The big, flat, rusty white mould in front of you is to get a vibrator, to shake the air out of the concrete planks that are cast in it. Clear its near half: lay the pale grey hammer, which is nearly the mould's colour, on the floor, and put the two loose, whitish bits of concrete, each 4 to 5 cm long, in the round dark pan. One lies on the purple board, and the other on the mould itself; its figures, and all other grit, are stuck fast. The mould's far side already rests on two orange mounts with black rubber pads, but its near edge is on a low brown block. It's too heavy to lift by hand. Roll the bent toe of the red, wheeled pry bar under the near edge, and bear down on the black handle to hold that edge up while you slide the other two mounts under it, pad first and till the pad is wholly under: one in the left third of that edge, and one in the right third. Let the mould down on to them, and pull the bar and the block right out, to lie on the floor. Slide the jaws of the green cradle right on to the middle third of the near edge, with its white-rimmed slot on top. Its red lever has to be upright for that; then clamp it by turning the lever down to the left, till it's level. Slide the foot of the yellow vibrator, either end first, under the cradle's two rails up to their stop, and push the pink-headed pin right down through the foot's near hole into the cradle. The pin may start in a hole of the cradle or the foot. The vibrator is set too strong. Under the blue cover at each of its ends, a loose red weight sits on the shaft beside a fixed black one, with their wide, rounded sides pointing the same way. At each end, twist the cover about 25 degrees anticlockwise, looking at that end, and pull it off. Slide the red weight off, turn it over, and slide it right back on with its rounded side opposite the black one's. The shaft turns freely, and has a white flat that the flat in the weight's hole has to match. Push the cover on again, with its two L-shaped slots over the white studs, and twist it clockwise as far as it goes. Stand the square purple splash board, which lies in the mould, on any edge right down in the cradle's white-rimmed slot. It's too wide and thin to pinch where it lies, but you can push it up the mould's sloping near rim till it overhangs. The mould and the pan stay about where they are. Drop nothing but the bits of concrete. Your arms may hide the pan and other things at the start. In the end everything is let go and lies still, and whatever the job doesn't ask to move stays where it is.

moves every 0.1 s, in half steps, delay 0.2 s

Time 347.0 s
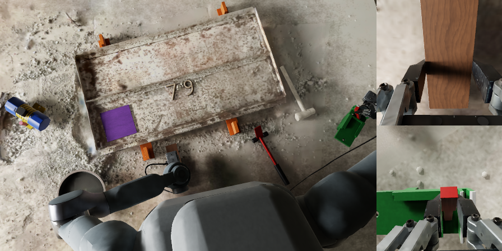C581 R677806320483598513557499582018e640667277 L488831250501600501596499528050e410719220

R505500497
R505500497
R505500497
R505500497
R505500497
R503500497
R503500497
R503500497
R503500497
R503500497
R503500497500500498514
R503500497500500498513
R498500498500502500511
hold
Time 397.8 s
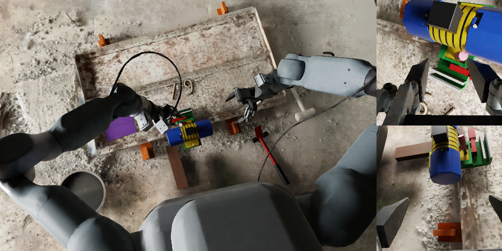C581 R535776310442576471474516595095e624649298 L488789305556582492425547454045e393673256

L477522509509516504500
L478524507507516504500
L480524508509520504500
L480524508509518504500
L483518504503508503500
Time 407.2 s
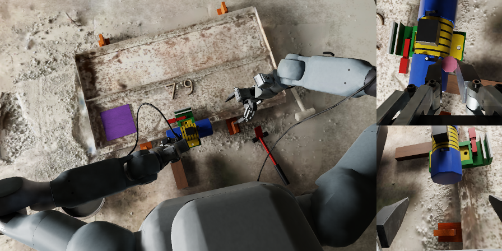C581 R535776310442576471474516595095e624649298 L493784281535587534548515414016e387685231

L525522489495466497490
L521530497495466497490
L522532503495464495490
L519536508495462497490e540546522
L517536508495462497490e544542531
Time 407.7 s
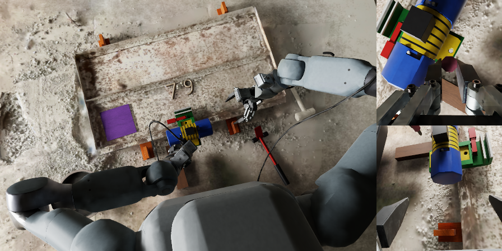C581 R535776310442576471474516595095e624649298 L498791279524588540575509434016e395699231

L514532511498468500490
L511530507496474499490
L513524505497478497490
L506512508498488500490
L507510504498490500490e515508516
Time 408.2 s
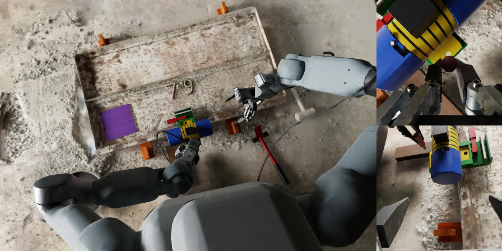C581 R535776310442576471474516595095e624649298 L501799281514590542590506458016e404709234

L505508507500488500490e515508516
L507510506500488500490
L507512504498488498490
L509512504498488498490
L507510506498488500490
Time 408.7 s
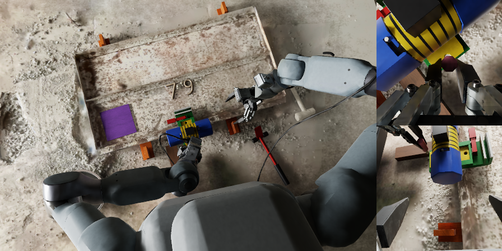C581 R535776310442576471474516595095e624649298 L502802281510590542594505467016e408713235

L506504501498494500490
L503498503
L502496502
L502496502
L502498502
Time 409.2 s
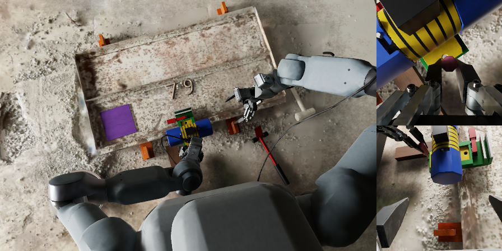C581 R535776310442576471474516595095e624649298 L503804282508591541596505472016e410715235

L502498502
L502496502
L502496502
L502496502
L503496503
L503496503
L504496501
L504498501
L504502509502498498490
L503508515503496497490
L502514511
L501516506
L503516503
L504516501
L502516500
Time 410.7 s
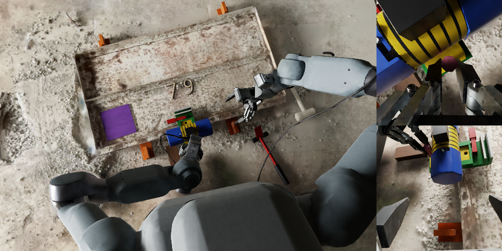C581 R535776310442576471474516595095e624649298 L503807284508590543596504474016e411715235

L502516500
L502512500
L502512500
L502514500e503506488
L502514500e503506488
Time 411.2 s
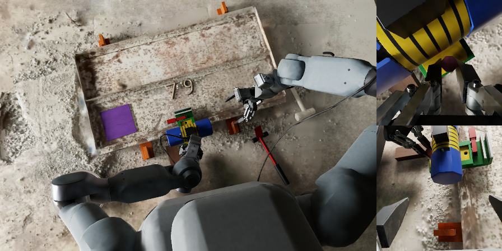C581 R535776310442576471474516595095e624649298 L503811284508590543596504473016e412716234

L502510500
L500508500
L500508498
L500508498
L500508500
L500508500
L500508498
L500508498
L500508498
L500508498
L500508498
L500508498
L500508498
R495508497502500502500 L500504498500500500514
R487516493 L500500498500500500506
R485522486504500501500
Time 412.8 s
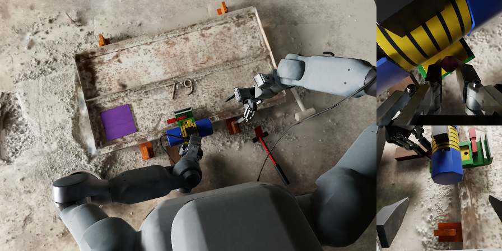C581 R534776310442576472474515595095e624650298 L503811285509590543596504474017e412717233

R482520488506500501500
R481518483504498501500 L498472489490510500500
R481520483504498501500 L497448479481518502500
R483516486 L488430497490524500500
R487514485502498502500 L482432498497532497500
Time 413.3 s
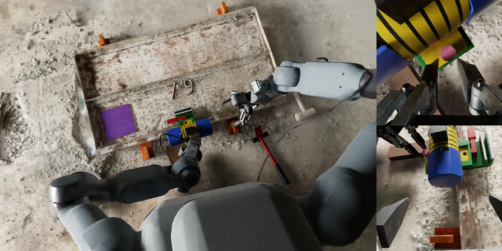C581 R531781308441577475474511596095e623652299 L501808281509593535594503467022e408712234

R490510491 L467442499503534497500
R492508492502500500500 L469448501508534494500e431408515
R489510493 L463458500510534494500e436402512
R488510489502498500500 L460464503513536495500
R490510490 L459474499513534495500
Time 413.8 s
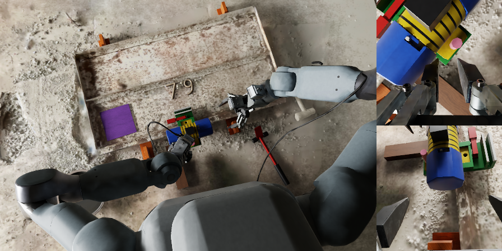C581 R529784306440577477474509596095e622654300 L494794281524591533580501440022e394695235

R492508492502498502500e503512497 L459480499513532495500
R494506492e505510495 L461486501515530495500e466430478
R497502497 L461492501517530496500e473438475
L456498502517530498500
L452500503517528498500
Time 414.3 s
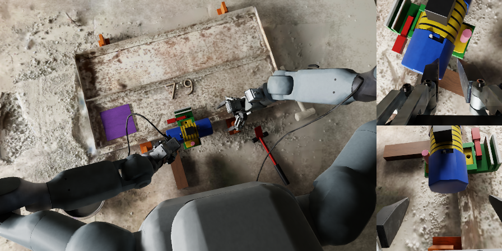C581 R527786304440577477473508596095e621656300 L484789281539584536558508419022e383677229

L470502503511516498500
L473504502509514498500
L479498503511520496500
L466502505510516500500
L483500504506508499500
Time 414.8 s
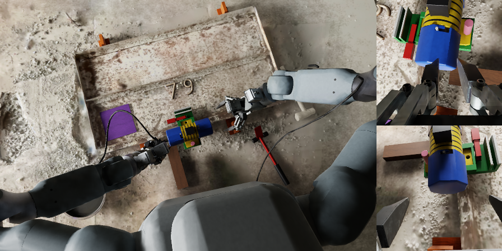C581 R527786305440577477473507596095e621656300 L477789281549579537541517410022e379668223

L485502503504506499500
L487500501507510497500
L481500502506510499500
L483500502506510499500
L485500505507510497500
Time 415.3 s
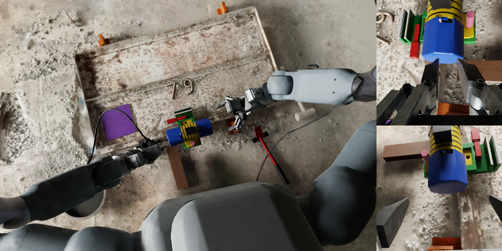C581 R527786304440577477473507596095e621656300 L473788282554576537533522408022e378666220

L483502502506510499500
L489502504
L496500501
hold
hold
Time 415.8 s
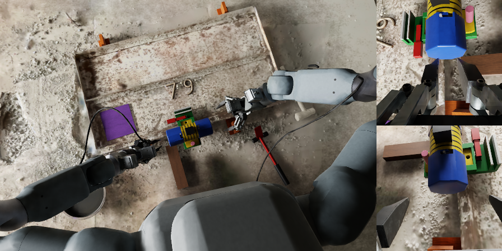C581 R527786304440577477473507596095e621657300 L470788282557574537527525407022e378665219

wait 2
R483522494 L513512507500500500540
R468542489 L521524515498500500540
R459550482500498500500 L525532516498500500540
R462550487 L520532519500498500540
R462548487 L523538518500498500532
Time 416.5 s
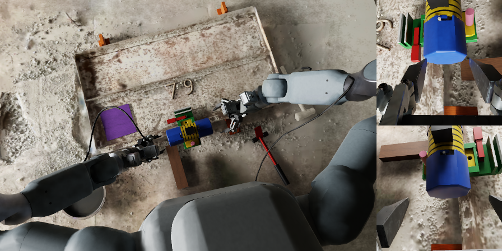C581 R522792303440577477472507596095e616661303 L474792285557573536527525407063e380668224

R466544488 L522538519500498502519
R477530491e485532501 L516528512500500502507
R487516495e497522497 L514522511
R492510498 L513524513
R494510501 L515522514
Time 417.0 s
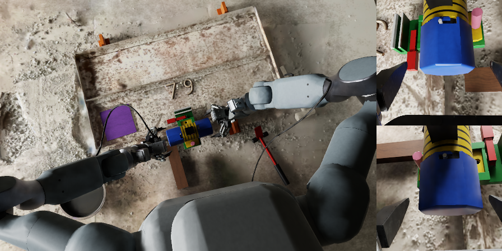C581 R515801300440577477472507596095e610669306 L480799288557574536528524407095e383675232

R492508500 L510520510e509522506
R494506501 L506514508e506518499
R496504499 L505512505
R496504499 L507512506
R494504499 L507512506
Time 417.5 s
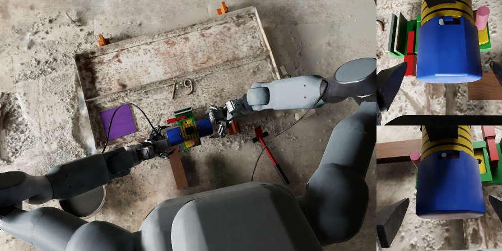C581 R514803299440577477472507596095e609671306 L483803290557573537528525407095e385679235

R494502499 L506512508
R496502501 L506512508
L503508505
L500504502
hold
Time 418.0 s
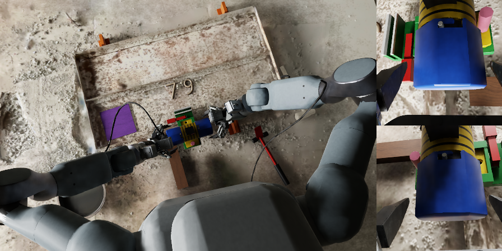C581 R513804299440577477472507596095e608672306 L484805291557573536528524407095e386681236

hold
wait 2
R500500500500500500460 L500500500500500500460
R500500498500500500460 L500500500500500500460
R500500498500500500460 L500500500500500500460
R500500500500500500460 L500500500500500500460
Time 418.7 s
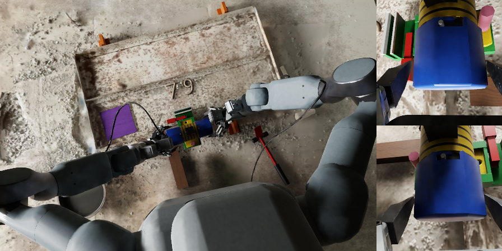C581 R513804299440577477472507596069e608672306 L484806291557574537528525407069e387682237

R500500500500500500460 L500500500500500500460
R500500500500500500460 L500500500500500500460
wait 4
R500500500514500503490 L500500498486500497490
R500500502527500508490 L500502498475500492490
R500500502531502509490 L500502500471500491490
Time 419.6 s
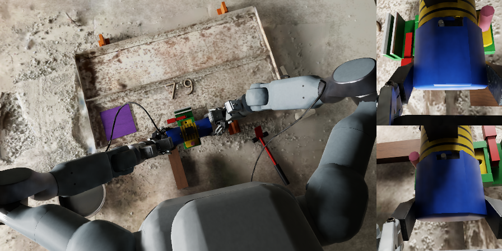C581 R513804299439577480472503596069e609672305 L484806291558574534529520406069e387681237

R500500502529502509490 L500500498471500491490
R500500502529500509490 L500500498471502491490
R500500502531500509490 L500500498471502491490
R504500501518502504490e521512482 L500502500473502492490
R508500500e515506487 L498502500473500492490e513514515
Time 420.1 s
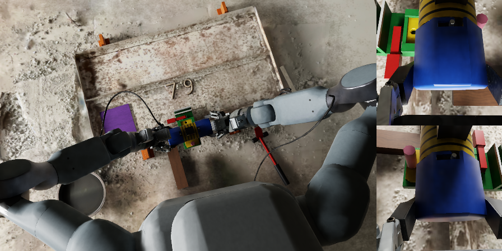C581 R513804300432574502473473592069e614673302 L485805290564576513529491405069e388680242

R518500504498500500490 L494502499486500497490e504510501
R527500506 L488502499
R534502512 L479500493
R536500512 L471500491502500500490
R536498514 L467502490
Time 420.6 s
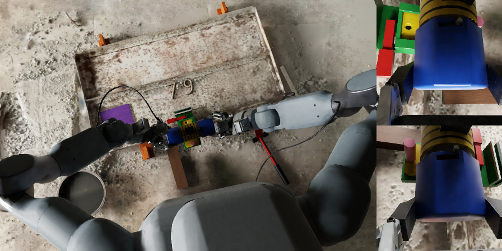C581 R517804301432574502473473592069e618673299 L483805289567574504528480406069e389681243

R536498514 L467500490
R536500514 L467500490
R536500514 L465500490
R544500522498500500490e525492479 L465498490
R553498529e528492478 L465498490
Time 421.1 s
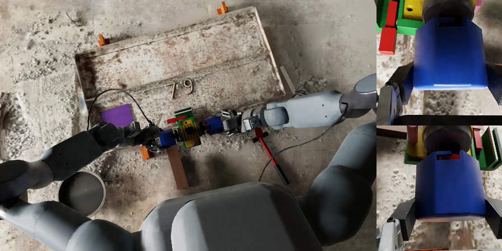C581 R525804303432574502473473592069e621671297 L475806286567574505528480406069e386679239

R529500554493502496490 L456500496
R499502566485502494490 L443500499504500501490e488494471
R476496587487500495490 L450502532509500504490e494502480
R481500584487500495490 L468502558511500505490
R483500582487500495490e460520524 L481498574514500503490
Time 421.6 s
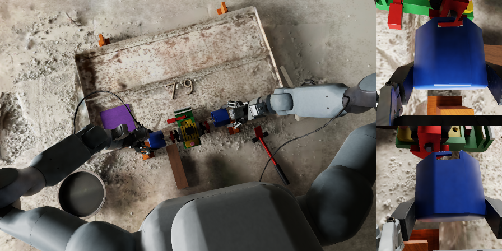C581 R529804314435576494473485595069e619671298 L463806287565575506529483406069e385677236

R485500583487500495490e456524521 L475500572514500503490
R487514573489502495490 L473502572514500503490
R491526557491500496490 L476500568514500503490
R499522533495500497490 L484498543508500502490
R504522519 L486508534505500503490e507516504
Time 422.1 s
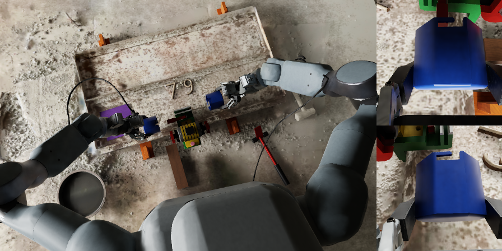C581 R524806331438576483472499596069e608676305 L458807304564576515529495404069e387680239

R505524505 L489516532506500501490e511522507
R500524498 L491518529506498501490
R500512500 L493512515
R500506502 L499512506
R500506502 L502516502
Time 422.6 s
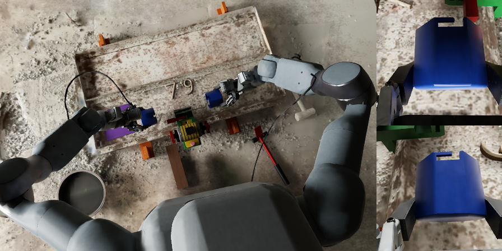C581 R525812333438577483472499596069e603681305 L455810311562576519529500404069e389683241

R500506502 L500518500
R500504502 L498516500
R500502502 L500510500
R498502500 L500510500
R498504500 L500512500
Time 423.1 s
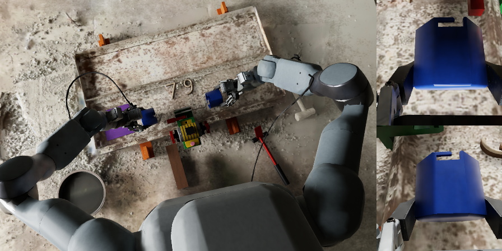C581 R525813333438577483472499596069e602682305 L455814312562576519529500404069e390685242

L500514498
L500508498
hold
hold
hold
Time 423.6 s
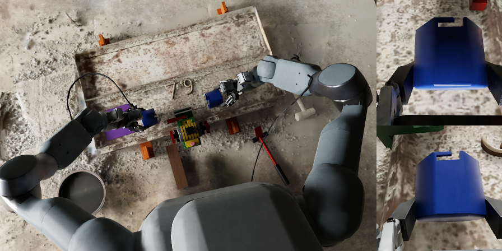C581 R525814333438577483472499596069e602682305 L456816311562576519529500404069e391686243

R500500500500500500517 L500500500500500500516
R500500500500500500517 L500500500500500500516
R500500500500500500514 L500500500500500500514
L500500500500500500505
hold
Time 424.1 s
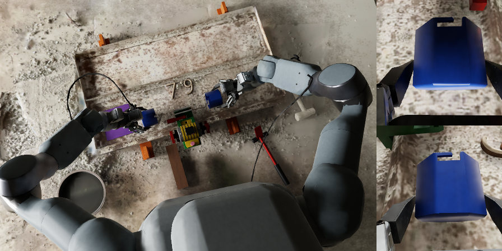C581 R525814333438577483472499596085e602682305 L456816311562576519529500404084e391686242

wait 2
R518480504 L485478494
R533458510 L467458490
R536446504505502495500 L468446480510502502500
R527446488510502490500 L486446470518504502500
R502452457514502485500 L520456459527504500500
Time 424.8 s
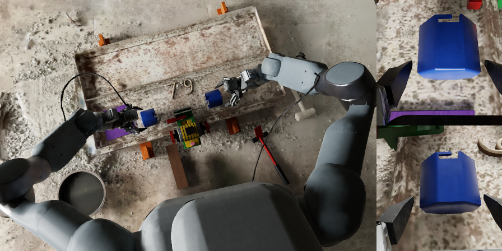C581 R530807335440578485474498596085e607676304 L449809310561576522529504404084e387682237

R482462443517502481500 L538466459534504502500
R468464427517500481500e539462482 L551474448533506501500
R471466428519502480500e533476481 L549476448532504503500
R469466431519504482500 L546480451532504503500e494504447
R467468431519502482500 L547484449532504503500e498510454
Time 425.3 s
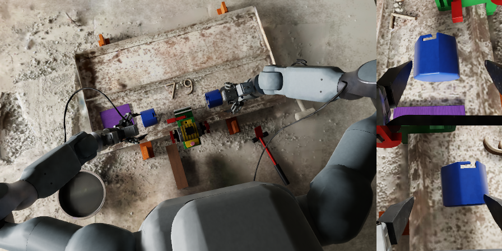C581 R530800324456590502476486596085e617665302 L454801302558569543526534410084e382676224

R473474430521502478500 L541488456533502501500
R472478426519502478500 L541492454532504503500
R469482421517502479500 L536500451532504505500
R473484430519500480500 L537502455530504503500
R483490449511498486500e380456569 L524506468518502502500
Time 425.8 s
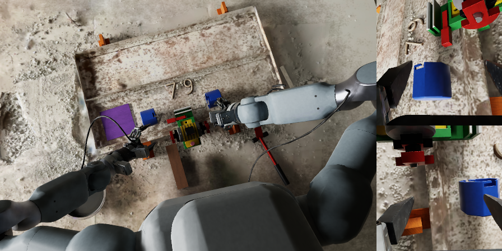C581 R524794310476594522478472593085e611664305 L464797293558554561520563425084e382679216

R496490474511496488500 L516508473516500504500
R499494477511500488500 L518504475521502505500
R492494472510498490500e401486529 L522510466518502502500
R497496485506498493500e428482518 L508508481510500502500e509520488
R497496493 L507508485507502504500
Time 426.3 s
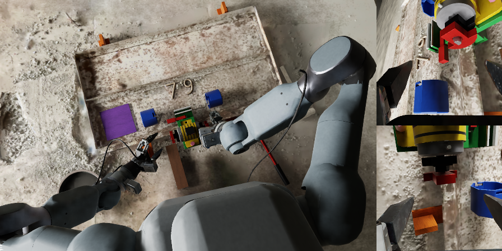C581 R520793300487594532475466591085e587660316 L470797286558542570518577439084e384686215

R500496500505500497500 L506502493512500503500
R499496496e453484508 L509504488512500503500
R498498489e441476509 L507506487510502502500
R500496500503498497500 L507504487508502502500
R502498498 L505504489510500502500
